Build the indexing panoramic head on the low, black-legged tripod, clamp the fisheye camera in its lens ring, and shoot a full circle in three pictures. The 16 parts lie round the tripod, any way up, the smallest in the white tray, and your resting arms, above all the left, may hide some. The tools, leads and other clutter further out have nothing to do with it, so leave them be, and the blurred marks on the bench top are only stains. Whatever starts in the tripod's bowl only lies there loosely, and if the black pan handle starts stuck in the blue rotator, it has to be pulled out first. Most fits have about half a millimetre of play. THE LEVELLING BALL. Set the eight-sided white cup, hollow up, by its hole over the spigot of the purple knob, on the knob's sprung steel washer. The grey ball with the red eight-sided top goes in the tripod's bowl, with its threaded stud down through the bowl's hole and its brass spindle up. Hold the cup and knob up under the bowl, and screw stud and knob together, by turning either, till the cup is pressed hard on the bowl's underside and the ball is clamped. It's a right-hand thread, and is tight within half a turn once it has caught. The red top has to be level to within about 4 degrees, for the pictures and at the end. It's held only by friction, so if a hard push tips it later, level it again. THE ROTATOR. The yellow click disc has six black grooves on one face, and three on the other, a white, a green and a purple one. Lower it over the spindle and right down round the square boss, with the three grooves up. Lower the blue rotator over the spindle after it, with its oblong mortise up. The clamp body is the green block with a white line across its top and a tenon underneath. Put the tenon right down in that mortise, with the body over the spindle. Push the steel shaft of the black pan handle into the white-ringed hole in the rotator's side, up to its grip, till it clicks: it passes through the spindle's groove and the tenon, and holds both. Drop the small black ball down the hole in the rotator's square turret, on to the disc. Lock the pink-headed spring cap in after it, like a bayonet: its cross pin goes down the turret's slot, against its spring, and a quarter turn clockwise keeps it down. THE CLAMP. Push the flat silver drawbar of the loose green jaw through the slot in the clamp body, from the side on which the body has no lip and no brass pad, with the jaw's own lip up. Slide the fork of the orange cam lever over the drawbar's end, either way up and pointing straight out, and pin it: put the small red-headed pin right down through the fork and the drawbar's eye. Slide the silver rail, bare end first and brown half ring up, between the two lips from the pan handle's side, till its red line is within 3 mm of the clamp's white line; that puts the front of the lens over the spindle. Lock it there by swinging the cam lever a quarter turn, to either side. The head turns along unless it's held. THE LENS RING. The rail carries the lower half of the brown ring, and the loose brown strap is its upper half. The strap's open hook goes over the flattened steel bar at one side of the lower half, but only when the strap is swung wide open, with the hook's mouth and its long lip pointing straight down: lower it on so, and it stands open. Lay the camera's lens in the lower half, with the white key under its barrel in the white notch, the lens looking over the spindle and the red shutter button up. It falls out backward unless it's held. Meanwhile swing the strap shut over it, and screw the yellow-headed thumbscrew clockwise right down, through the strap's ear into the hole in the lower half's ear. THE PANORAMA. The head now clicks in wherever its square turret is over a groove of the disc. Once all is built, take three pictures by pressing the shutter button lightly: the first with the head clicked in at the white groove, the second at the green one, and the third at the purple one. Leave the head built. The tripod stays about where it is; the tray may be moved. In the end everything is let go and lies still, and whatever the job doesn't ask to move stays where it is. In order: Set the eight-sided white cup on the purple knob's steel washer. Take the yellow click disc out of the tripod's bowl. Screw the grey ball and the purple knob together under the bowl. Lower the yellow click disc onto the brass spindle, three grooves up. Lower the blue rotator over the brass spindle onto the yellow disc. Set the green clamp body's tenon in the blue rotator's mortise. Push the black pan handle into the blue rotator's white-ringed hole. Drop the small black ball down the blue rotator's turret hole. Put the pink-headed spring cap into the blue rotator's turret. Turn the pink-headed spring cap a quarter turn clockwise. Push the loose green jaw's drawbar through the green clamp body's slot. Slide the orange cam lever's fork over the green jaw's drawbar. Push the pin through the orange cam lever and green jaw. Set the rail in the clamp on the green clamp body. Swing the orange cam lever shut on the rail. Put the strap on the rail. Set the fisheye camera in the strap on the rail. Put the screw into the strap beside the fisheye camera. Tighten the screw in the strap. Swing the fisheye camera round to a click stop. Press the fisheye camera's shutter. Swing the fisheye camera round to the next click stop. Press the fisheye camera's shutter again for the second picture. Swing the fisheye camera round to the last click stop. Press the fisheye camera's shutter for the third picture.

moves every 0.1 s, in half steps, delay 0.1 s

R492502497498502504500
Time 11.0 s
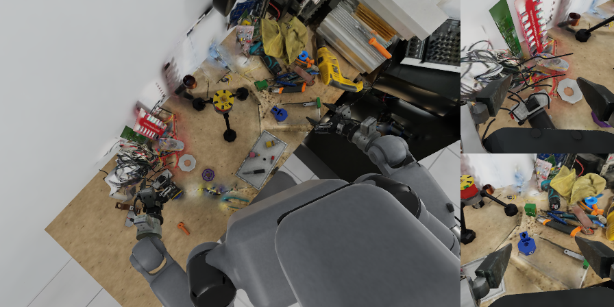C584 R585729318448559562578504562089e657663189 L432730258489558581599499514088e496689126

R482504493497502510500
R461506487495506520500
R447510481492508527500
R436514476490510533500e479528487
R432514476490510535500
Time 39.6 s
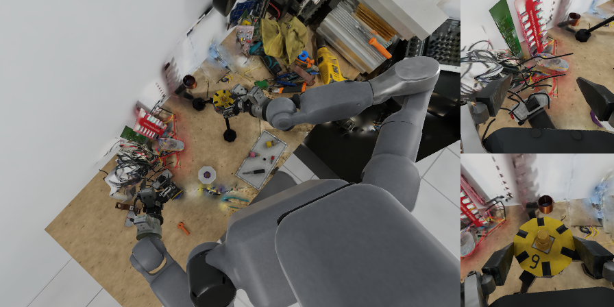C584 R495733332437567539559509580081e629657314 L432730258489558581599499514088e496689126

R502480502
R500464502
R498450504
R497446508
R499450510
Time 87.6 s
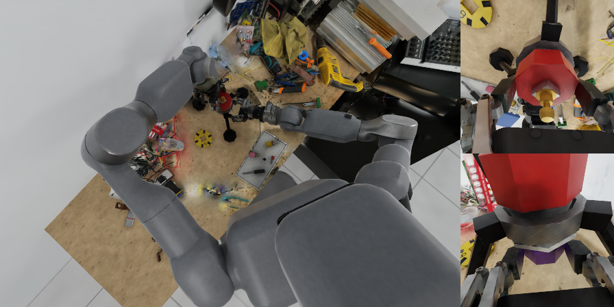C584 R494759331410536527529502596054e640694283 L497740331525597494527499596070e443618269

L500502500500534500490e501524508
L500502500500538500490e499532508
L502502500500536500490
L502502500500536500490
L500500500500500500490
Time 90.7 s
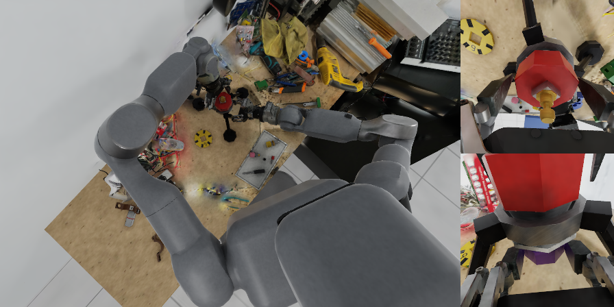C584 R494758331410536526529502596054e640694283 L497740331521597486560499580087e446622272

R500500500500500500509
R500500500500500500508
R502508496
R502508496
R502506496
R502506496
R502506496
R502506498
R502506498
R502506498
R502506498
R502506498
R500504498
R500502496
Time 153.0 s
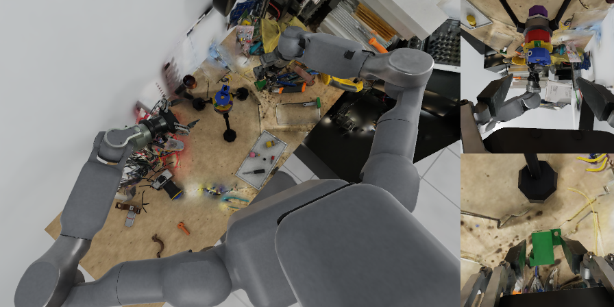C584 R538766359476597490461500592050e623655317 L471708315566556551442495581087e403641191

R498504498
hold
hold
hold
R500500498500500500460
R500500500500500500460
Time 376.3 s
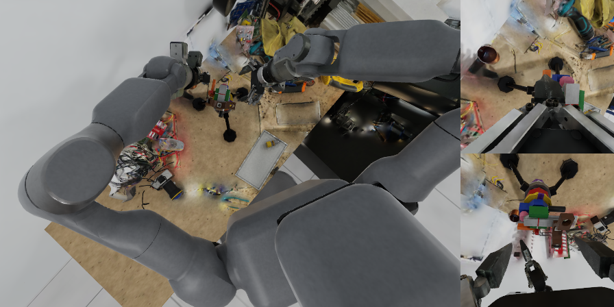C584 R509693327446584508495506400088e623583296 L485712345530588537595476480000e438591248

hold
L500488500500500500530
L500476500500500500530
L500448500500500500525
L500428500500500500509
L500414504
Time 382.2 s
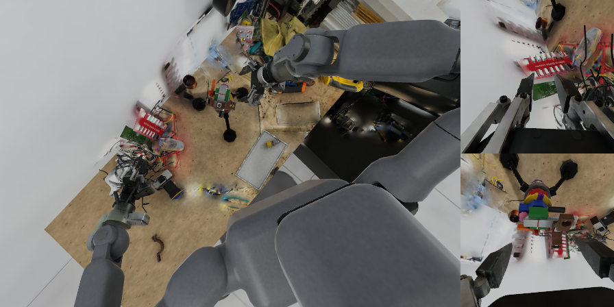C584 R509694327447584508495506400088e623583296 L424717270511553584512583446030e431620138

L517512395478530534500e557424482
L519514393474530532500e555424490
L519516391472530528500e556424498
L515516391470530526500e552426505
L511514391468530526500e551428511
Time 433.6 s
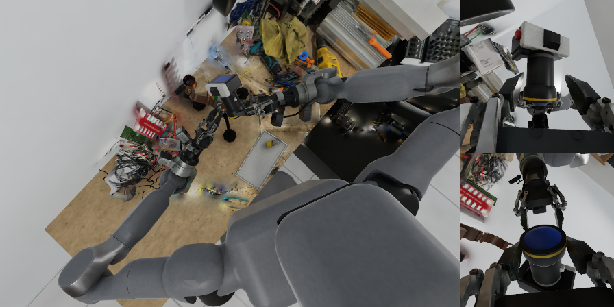C584 R504679303403497477516421441060e644620304 L495675303556455570517424437060e408666186

L489518491
L491514491
L493514490
L493516490
L491516491
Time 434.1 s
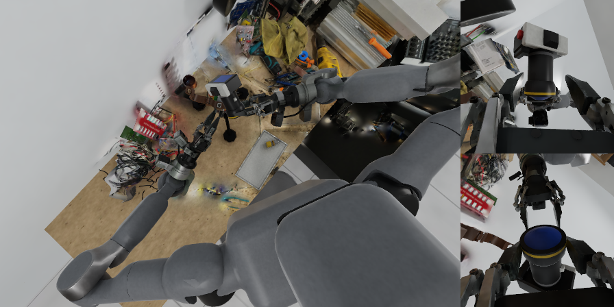C584 R504679303403497477516421441060e644620304 L494676301556455570517424438060e408665184

L493514492
L498510496
L500508498
L500508498
L500508498
L500508498
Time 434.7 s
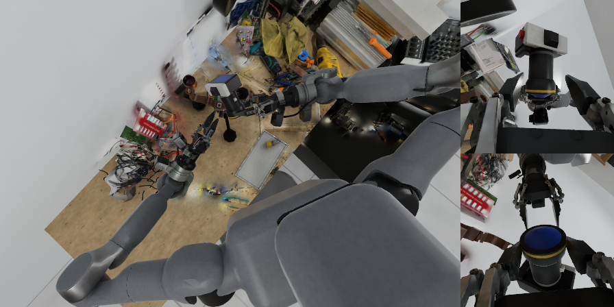C584 R504679303403497477516421441060e644620304 L493677300556455570517423438060e408664183

L498506498
hold
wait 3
R502504498504496500490 L497506490498502498500
R502508496508494497490 L495508480
R503514492514488493490 L489518459490504497500
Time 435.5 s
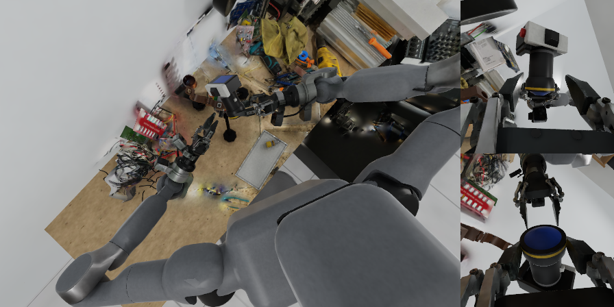C584 R504680303403499476516423439060e643620304 L492679298556456570515422439060e408662181

R503518488519484491490 L488522441486506493500
R502512494516488493490 L493516450487504493500
R503510492514488495490 L499516450486506493500
R505516490518484493490 L498516438483510491500
R503518490519484491490 L495522430481510489500
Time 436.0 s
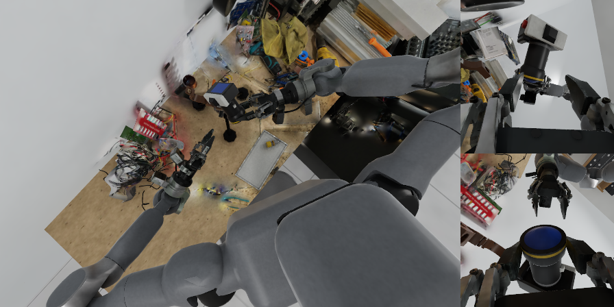C584 R505683300407508465519430431060e640617305 L490683286557461572508415447060e408655174

R503516492519484491490 L495522432481508489516
R503518490519484491490 L495522430479510489516
R503516492518486493490 L496522436479510489512
R503518490520484493490 L498524436477510489500
R505522488523482490490 L500528434475512488500
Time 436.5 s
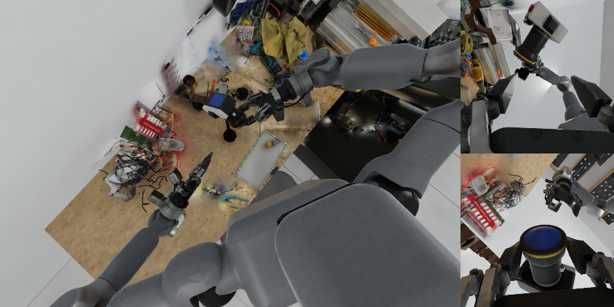C584 R506688297413522455525441423060e635611307 L488689269560468573496407463075e409645166

R503516490517486491490 L499522448481508489500
R503518492519484491490 L501526452479510489500
R505526490525480488490 L502532446473514486500
R503526488529478488490 L501536450469514486500
R503524488529478488490 L501536460469514486500
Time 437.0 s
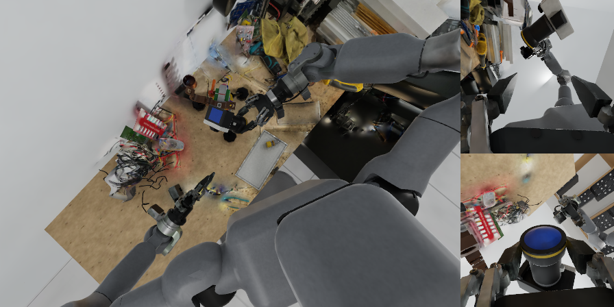C584 R508695294426542448534456417060e628604308 L488696254565478573480403488075e411637162

R503522486529476488490 L504538474469516486500
R503524484529476488490 L507540484469516486500
R503524484529478488490 L506536496471514486500
R505524484527478486490 L508534503471514486500
R505524484527476486490 L513530511473514486500
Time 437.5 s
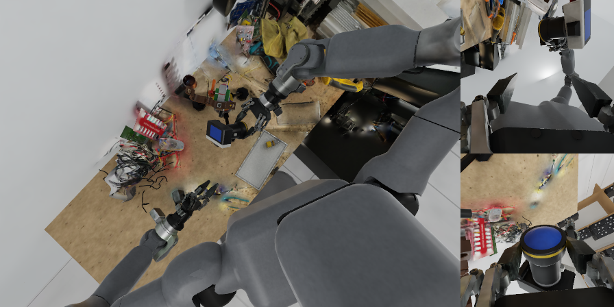C584 R510702290442563447547473416060e617595308 L490706250572488568467408520075e411637162

R503524484529476488490 L515526517477512487500
R503524484529476488490 L522516523486508493500
R505524482529476488490 L526506526494506496500
R503524484529476488490 L524496522
R505524484529476488490 L519494517
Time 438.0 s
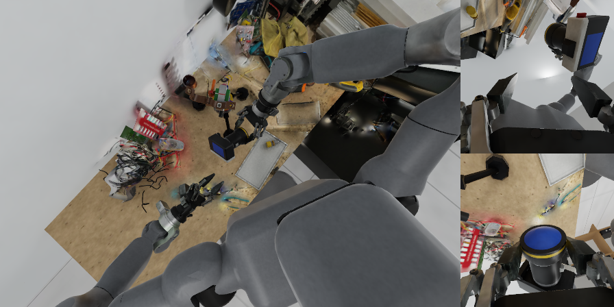C584 R511709287459579455561486422060e606587306 L494710254576492565462414534075e410641164

R503524484527478488490 L509496509
R503520486523480488490 L504496506
R503514490518486493490 L500498504
R502512494516488495490 L502498504
R504512494514490495490 L502498504
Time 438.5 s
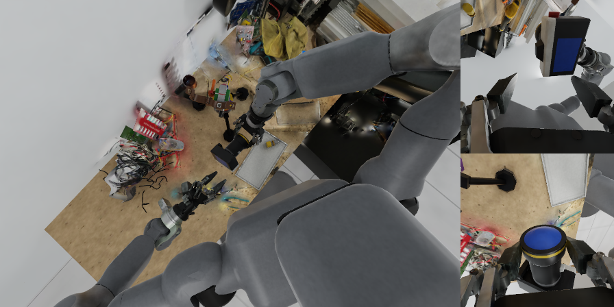C584 R512714284473590466572495431060e595580302 L496710255576492564462414534075e410642164

R502510494512490495490 L502498504
R502510496512490495490 L500498504
R500506498510494497490 L500498504
R500506498508494497490
R502508498510494495490e497508508
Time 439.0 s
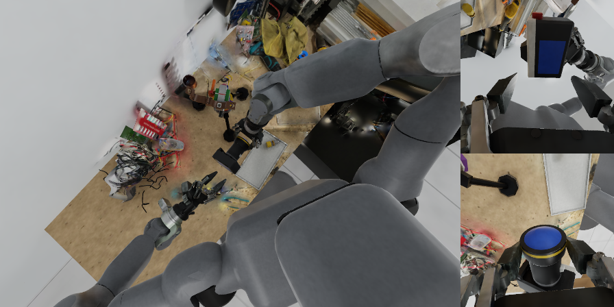C584 R513716282479594472577499436060e589577300 L496710256576492564462414534075e410642165

R500506500506496498490e503510510
R496500494
hold
hold
hold
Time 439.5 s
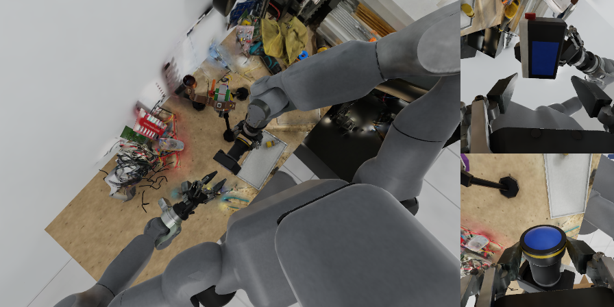C584 R513717282481595475578499438060e589578301 L496709256576492564462414533075e410643165

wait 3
L506500504
L513500509
L525498516500502500500
L532498522502504500500
L534494526
L530494522
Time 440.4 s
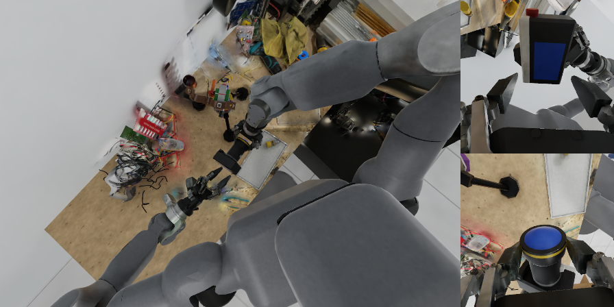C584 R513717282481595475578500438060e589578301 L501710260577492563463413534075e409646166

L525494516
L515496509
L511498509
L511500509
L513498509
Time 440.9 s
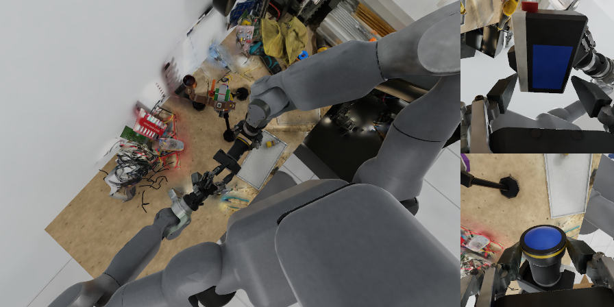C584 R513717282481595475578500438060e589578301 L505709263577491563463413533075e409649168

L511498507
L509498507
L506498506
L506498506
L508498505
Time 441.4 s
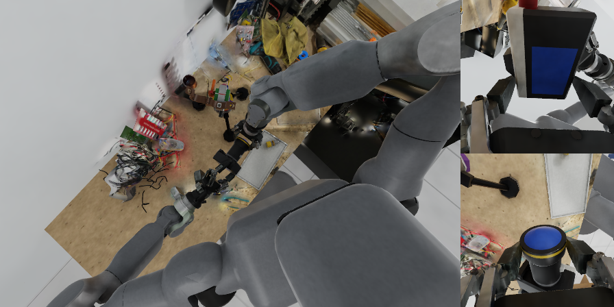C584 R513717282481595475578500438060e589578301 L508709265577491563463413533075e408651170

L506498504
hold
hold
hold
L498500498
L498502498
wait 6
L500500498500500500460
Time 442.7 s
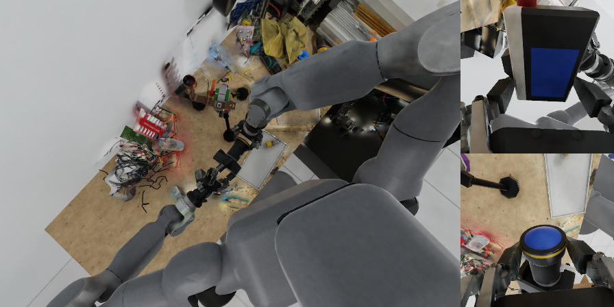C584 R513717282481595475578500438060e589578301 L508709266577491563463413533075e408652170

L500500498500500500460
L498500500500500500460
L498498502500500500460
L500498502500500500460
L500498502500500500460
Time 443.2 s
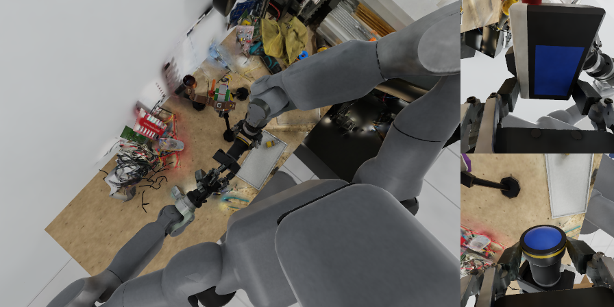C584 R512717282480595475578500438060e589578301 L508709265577491563463413533062e408652170

hold
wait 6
R500500498500500500514
R500500498500500500513
R500500500500500500512
hold
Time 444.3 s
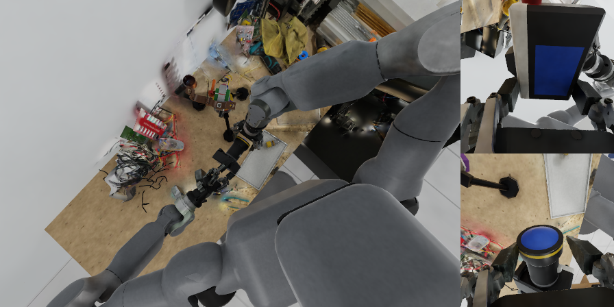C584 R513717282481595475578499438070e589578301 L508709266577492563464413533062e408652170

R498500504
R498500504
R496500504
R496500504
R496500504
R496500504
R496500504
R498500504
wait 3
R500490504
R502482506
R505464512
R507452514
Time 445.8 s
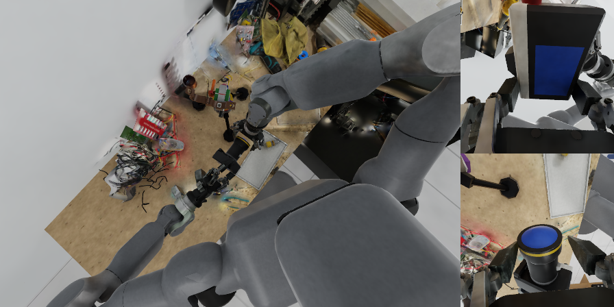C584 R514714282481595474578499438072e591577300 L508709266577492563464413533062e408652170

R507444518e545484481
R507444518e545486479
R503456514
R501468510
R500482504
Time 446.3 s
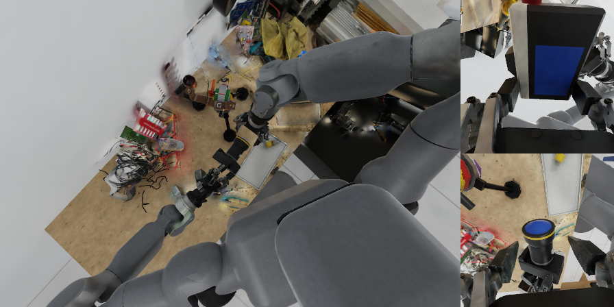C584 R516704285481595475578499438072e599574296 L508709266577492563464413533062e408652170

R498492504
R498496500
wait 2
R500490506 L500484500
R501482510500502500500 L500470500
R496466530498508504500 L500452506504502504490
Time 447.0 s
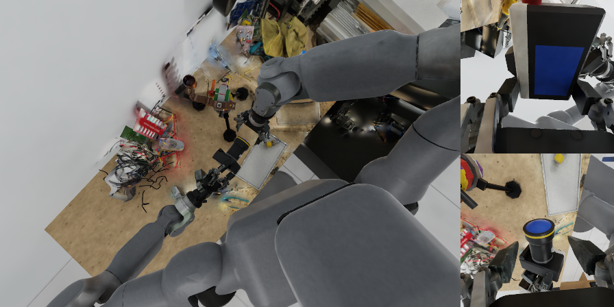C584 R516702286481595475578499438072e601573295 L508707265577492563464413533062e409650169

R495454544497512508500 L503442512507506510490
R492448559497518512517 L505452522511508513490
R492450561497520510517 L506466526515510517490
R494456557497516508512 L504478524515508517490
R494456557497516510500 L502482526515508519490
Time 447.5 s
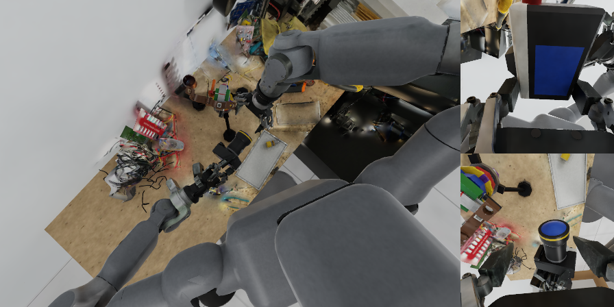C584 R514691297472592474570502429086e610574293 L509698269581495558475408528062e409645167

R492454559497518510500 L502486526515510521490
R494456557497518510500 L500486528515508519490
R494456557497518510500 L498486528515506519490
R494452559497518510500 L496486530516506523490
R494456557497516510500 L496484530515506521490
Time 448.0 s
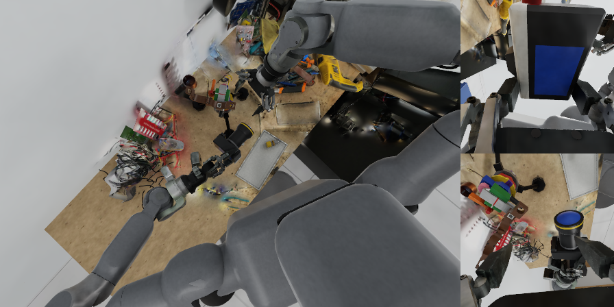C584 R512680309460588476559505420088e616576292 L510695275585504552493402518062e408646168

R494456557497516510500 L492482535518506523490
R496454558495518510500 L489482539520506527490
R497466544498514506500 L490482533515504519490
R498478532500510504500e502496496 L486480535515502521490
R497482522498506504500 L481482541518502529490
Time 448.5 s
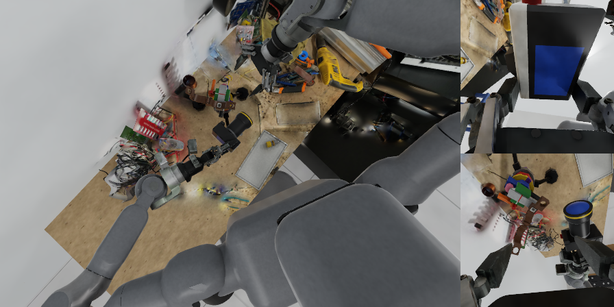C584 R511671321451584479548506413088e620577292 L508692282586514549513401504062e408646170

R501488518 L475468552522502533490
R501496508 L475464552522502533490
L470458554524498530490
L468454554524496530490
L468456556524496532490
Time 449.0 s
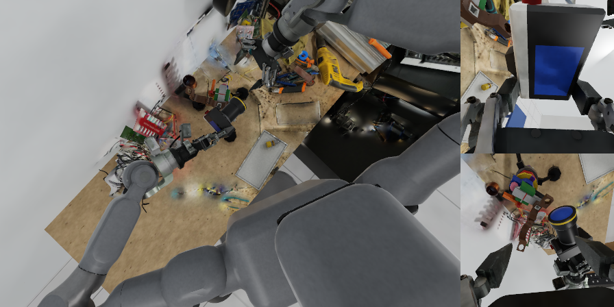C584 R510669324449584480546507412088e620577291 L501685295580529553542410486062e407647173

L468456556524496532490
L470466554522494533490
L470476554520494533490
L480488553520494533490
L482498555520494533490
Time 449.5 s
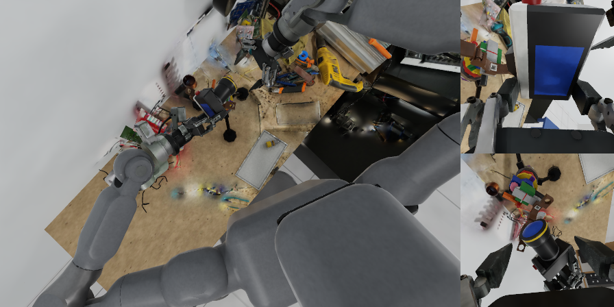C584 R511669324449584480546506412088e620577291 L495680308567541562567431473062e405648180

L488510557518494533490
L492516561518494533490e492504555
L496510560520492531490e494502557
L494508561520492531490
L496494562522490529490
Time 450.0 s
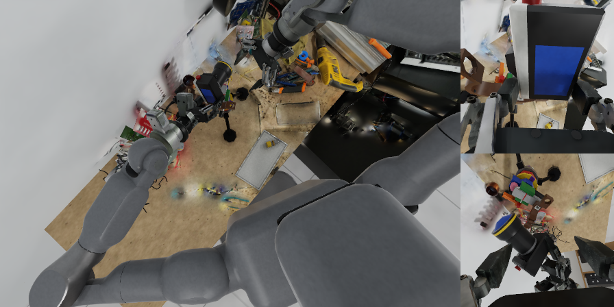C584 R511669324449584480546506412088e620577291 L493684320552547572584456468062e404650191

L494484565526488526490
L496468562528488524490
L498462560528488522490
L500448558529488520490
L500442554529486518490
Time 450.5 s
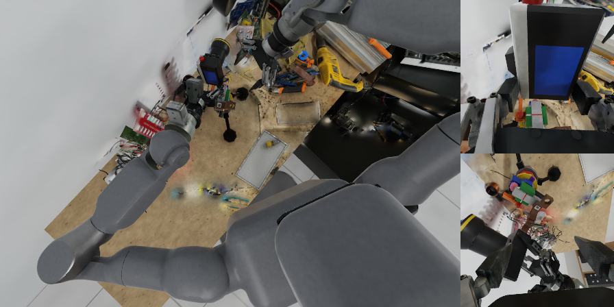C584 R511669324449584480546506412088e620577291 L492679336534539586594484470062e404654205

L498460534519490511490
L501474516516492507490
L495476512521490509490
L501508486514492505490
L499542460506496502490
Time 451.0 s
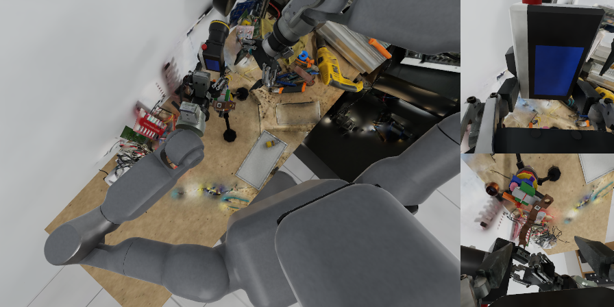C584 R511669324449584480546506412088e620577291 L493671341523523594597499477062e405657211

L496542464
L496540466
L495542462
L495560452
L496538470
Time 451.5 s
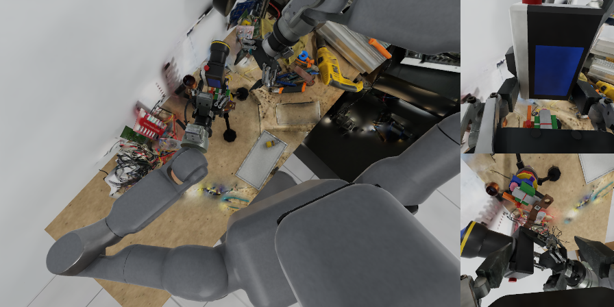C584 R511669324449584480546506412088e620577291 L493681332522523595597500477062e405659203

L496538470
L495540462
L495560452
L498538470
L496532474
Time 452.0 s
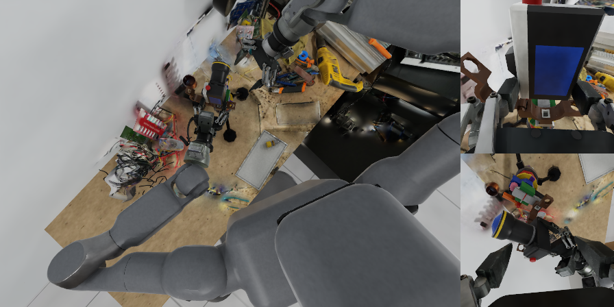C584 R511669324449584480546506412088e620577291 L493694321523524594597499477062e405660194

L494526476
L494534474
L497526478
L495520482
L493514488
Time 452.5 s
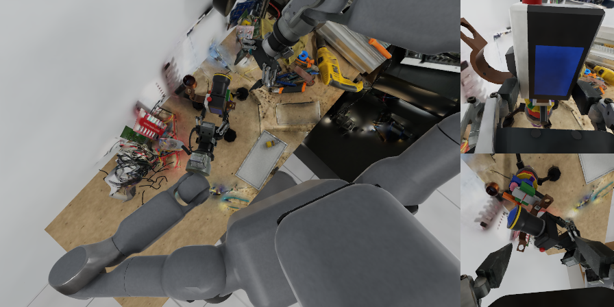C584 R511669324449584480546506412088e620577291 L493700316523524594597499477062e406660190

L493512492
L494510494
L492510495
L492508495
L492508495
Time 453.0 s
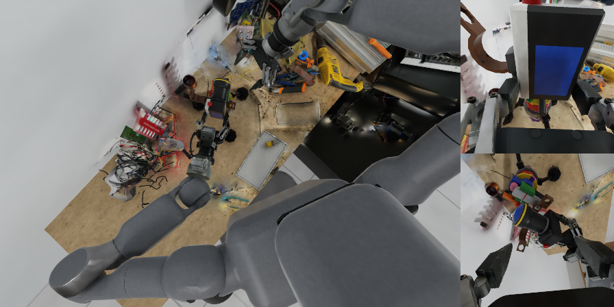C584 R511669324449584480546506412088e620577291 L493702313523524594597499476062e406661189

L492508495
L492506499
L492502503
L492498505
L492498503
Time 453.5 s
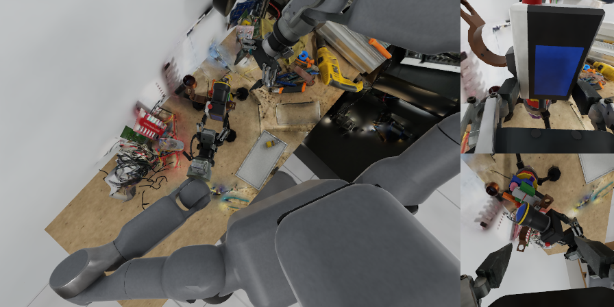C584 R511669324449584480546506412088e620577291 L493704312523524594597499477062e406661188

L492498503
L492498505
L494498504
L494498502
L494498502
L492498503
L492498503
L494498504
L494498504
L494498502
L492498503
L494498502
L494498502
L494498502
L494498504
L494496504
L494498502
L496498502
L496498502
L496498502
L496498502
L496498500
L496500498502498500490
L496502498
L498508500
L498508502
L498508500
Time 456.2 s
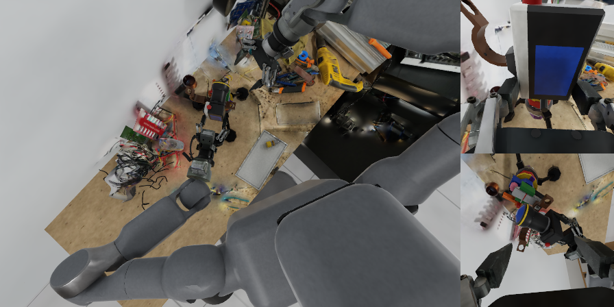C584 R511669324449584480546506412088e620577291 L492704312522523595597499478062e406661188

L498506500
L498506500
L498506500
L498508500
L498508502
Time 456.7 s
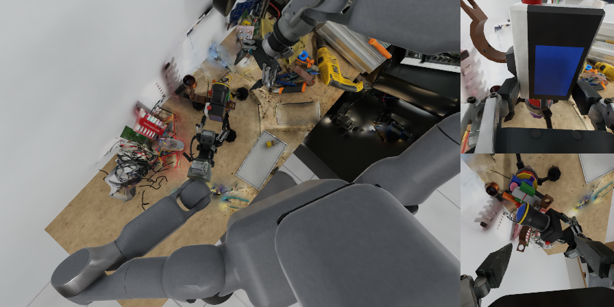C584 R511669324449584480546506412088e620577291 L492706312522523595597499478062e406661188

L498508502
L498506500
L498506500
L500508500
L500508502
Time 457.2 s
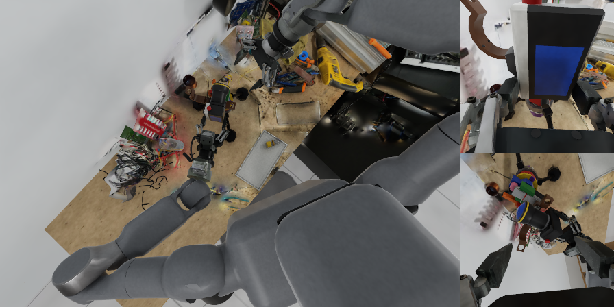C584 R511669324449584480546506412088e620577291 L492707312522523595598499478062e406662188

L500510500
L498510500
L498512500
L498512502
L498510502
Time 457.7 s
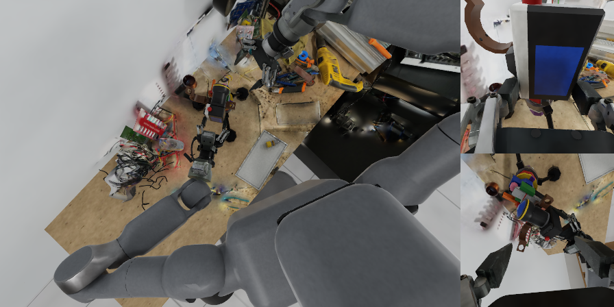C584 R511669324449584480546506412088e620577291 L492709312522523595597499478062e407663189

L498510500
L498510500
L498510500
L498508500
L500508500
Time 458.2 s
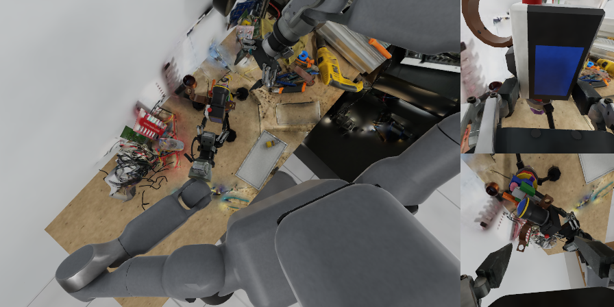C584 R511669324449584480546506412088e620577291 L492712312522523595598499478062e407664189

L500508500
L498508502
L498504502
hold
hold
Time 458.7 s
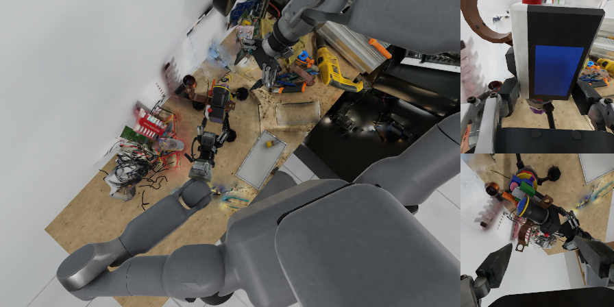C584 R511669324449584480546506412088e621577291 L492713312522523595598499478062e407664189

hold
R498502500498504502460
R494502500496508506460
R488506501493516513460
R484510501491522519460
R484514499489526521460
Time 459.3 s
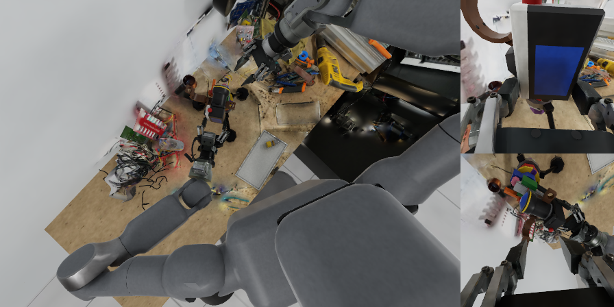C584 R507669325440578483536507407037e625580292 L492713312522523595598499478062e407664190

R482516497487526523464
R480516497487526523480
R480516497485526523495
R480514495485526521500
R482516495485528519500
